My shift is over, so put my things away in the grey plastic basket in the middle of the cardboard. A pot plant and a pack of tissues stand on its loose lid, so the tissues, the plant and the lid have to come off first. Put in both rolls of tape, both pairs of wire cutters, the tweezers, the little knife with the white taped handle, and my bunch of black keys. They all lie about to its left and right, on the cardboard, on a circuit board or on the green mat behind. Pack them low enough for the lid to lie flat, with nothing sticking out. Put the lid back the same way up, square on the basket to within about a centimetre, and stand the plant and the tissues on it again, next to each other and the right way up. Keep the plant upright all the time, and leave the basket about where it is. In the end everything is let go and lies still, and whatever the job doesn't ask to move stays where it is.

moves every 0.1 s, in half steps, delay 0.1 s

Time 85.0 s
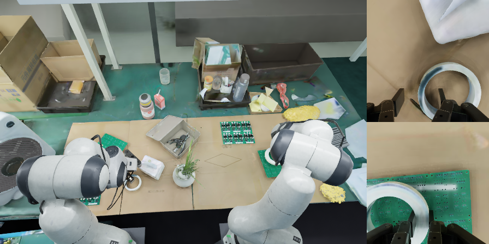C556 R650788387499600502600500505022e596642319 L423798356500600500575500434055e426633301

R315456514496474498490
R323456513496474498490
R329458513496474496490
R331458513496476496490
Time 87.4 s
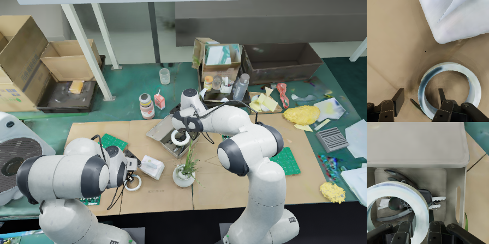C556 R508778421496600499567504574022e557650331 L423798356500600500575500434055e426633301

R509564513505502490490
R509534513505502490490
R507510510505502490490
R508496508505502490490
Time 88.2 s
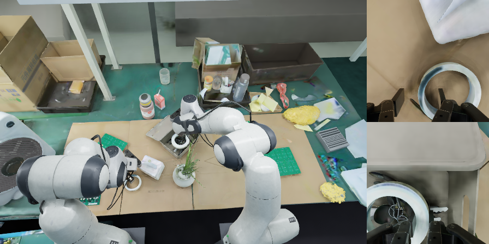C556 R507789422496600498567504574022e556656336 L423798356500600500575500434055e426633301

R510496503505502490490
R510496503505502490490
R510496503505502490490
R510496503505502490490
R508496500502500492490
R506494500
R504494498
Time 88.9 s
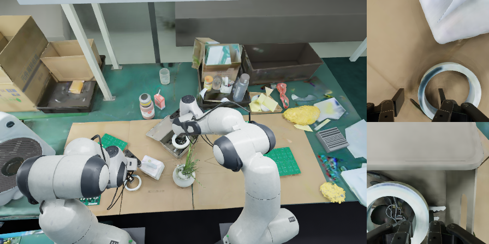C556 R508790422499600500567501574022e555656336 L423798356500600500575500434055e426633301

R506494500
R506494498
R506494498
R504494498
R504494498
R504494498
R504494498
R504494498500500498517 L500500500500500500460
R504494496500500498517 L500500500500500500460
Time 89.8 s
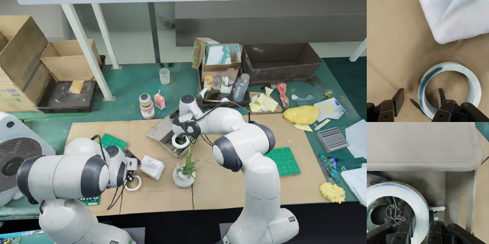C556 R508789423499600500567501574022e555656336 L423798356500600500575500434055e426633301

R504496496500500498517 L500500500500500500460
R504496496498500498508 L500500500500500500463
R504496496 L500500500500500500480
R504496496 L500500500500500500486
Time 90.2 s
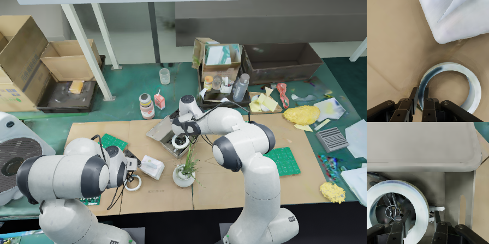C556 R508789423499600500567500574038e555656336 L423798356500600500575500434012e426633301

R504498494 L500500500500500500489
R506498492 L500500500500500500489
R504498494 L500500500500500500489
R504498494
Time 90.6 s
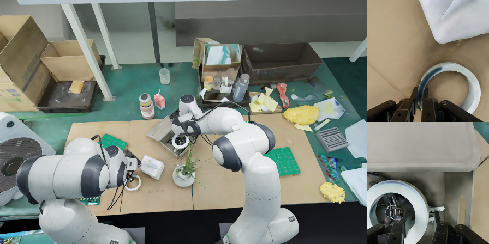C556 R508789423500600500567500574038e555656335 L423798356500600500575500434011e426633301

R504498494
R504498494
R504498494
R504472494 L500474500
R502444496 L500448500
R512404493500508504492 L500402500
R523374485498514508492 L504360498
R560368465493536520493 L516330501500502496490
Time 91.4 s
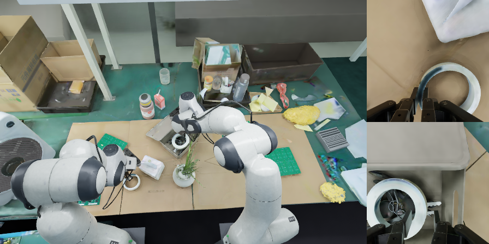C556 R509782424501600500568499573034e556652333 L422794357498600499574501433011e424631295

R595374443486554529500 L524314501502504496490
R628392427484568537500 L553330519504520496490
R645404415484576541500 L580352538502534496490
R645412411484580543500 L617402564500556496490
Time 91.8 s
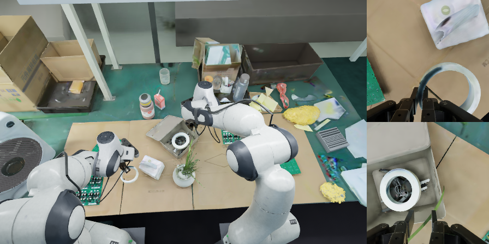C556 R522762420487599496585513551030e564641321 L424770360499600500571501430011e419627272

R641414411484580543500 L640446583496568498490
R624420418486572539500 L655482596494576498490
R610426428490566538500 L661504605490578497490
R581444442495544526500 L662516611488578499490
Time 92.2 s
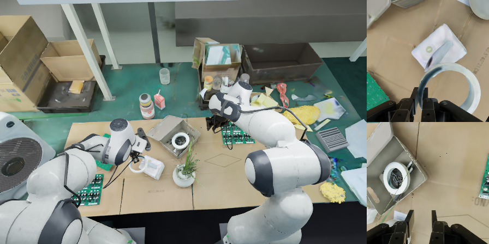C556 R545749410467594497593534512030e574632306 L442759373499600505544505410011e420627272

R561462453499526516500 L662518615488578499490
R538478466501512510500 L662514615490578499490
R525486475502506508500 L662510615490578497490
R513494485502504508500 L664504611490578497490
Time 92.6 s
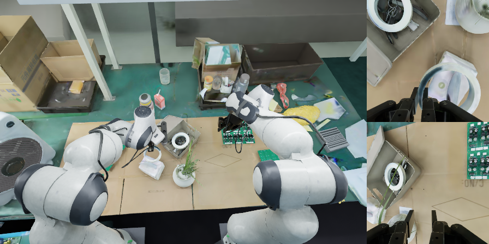C556 R556743403461592500592539498030e576629296 L463761390498600504504504400011e431630291

R506496492504502508500 L664502611490578497490
R500498496504500506500 L667500609490578497490
R498496496504500506500 L669502609490578495490
R498496496504500506500 L661512603488572495490
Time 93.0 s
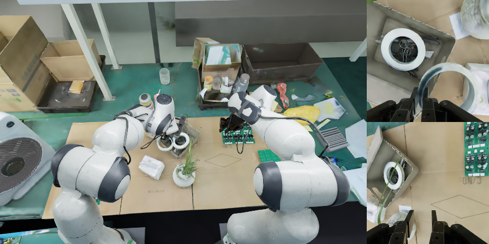C556 R558743402460592499592540496030e576629295 L484762407497600504464503407011e441638307

R498496496504500506500 L651524594490568495490
R498496496506500506500 L617554568490550495490
R498496498506500506500 L586582545490534495490
R498496498504500506500 L553594519490518497490
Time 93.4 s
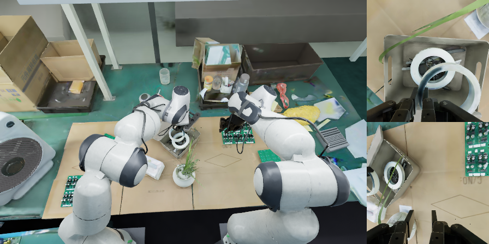C556 R558743402460592499592540497030e576629294 L502767420498600503437502422011e450650321

R498496498504500506500 L534594506492512496490
R498498498504500506500 L528574501496508496490
R498498498504500504500 L526556499498506494490
R498498498504500504500 L526526497498506494490
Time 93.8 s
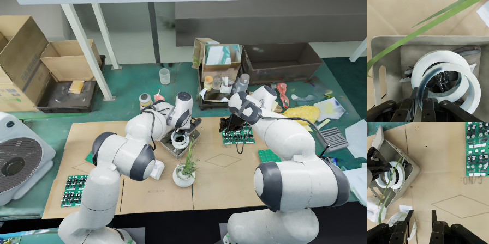C556 R558743402460591500591540497030e576629294 L504783422498600501434499425011e454659328

R498498498504500504500 L526504495498506494490
R498498500504500504500 L526492495496504496519
R498498500504500504500 L524490495496504496519
R498496500504500504500 L524492493496504496519
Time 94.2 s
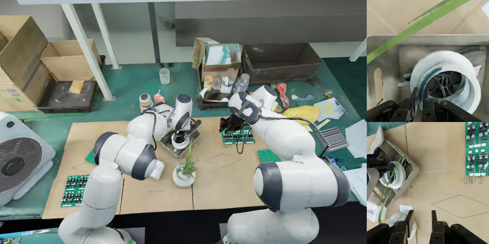C556 R558743402460591500591540497030e576629294 L504786423498600501434500425016e454661329

R498498500504500504500 L524492493496504496509
R498498500504500504500 L522494491496504496500
R498498500504500504500 L522494491496504496500
R498498500504500504500 L522494491496504496500
R498498500504500504500 L522494491496504496500
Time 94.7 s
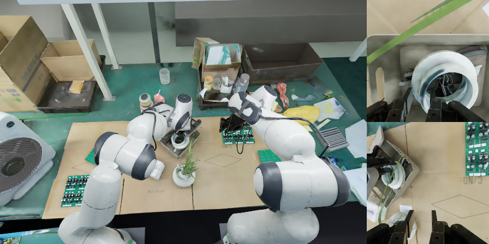C556 R558743402459591500591541497030e576629294 L504786423498600501434500425030e454661329

L522494491496504496500
L520494491496504496500
L516496493
L510474493
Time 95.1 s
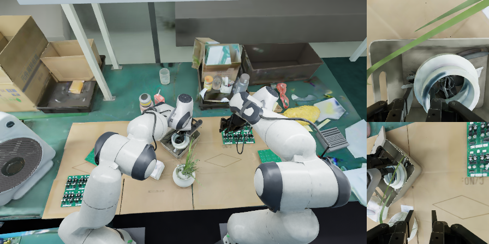C556 R558743402458591500591542497030e576629294 L506785423499600502433500426030e454661329

L506450494
L499416480494494496540
L490386463492490492540
L466392418489476481539
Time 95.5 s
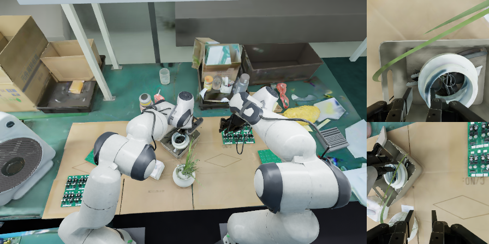C556 R557742401458591501591542498030e576629293 L507780424500600501433501426038e453659328

L442410377485462471525
L420444338482452465511
L405466317484446463500
L402478309484444463500
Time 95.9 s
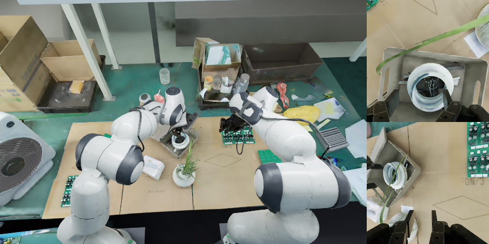C556 R557743402458591501591542498030e576629293 L502768412515599495448503415070e445647319

L400482307486444463500
L402480311488444465500
L401480317488444467500
L410482337489450471500
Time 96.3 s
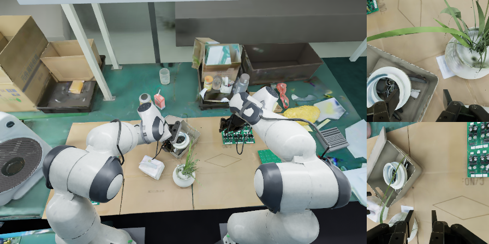C556 R557743402458591501591542498030e576629293 L491766388537593492474502403070e435635302

L419486356493456476500
L438500393497470486500
L454516423500482494500
L469522448502490498500
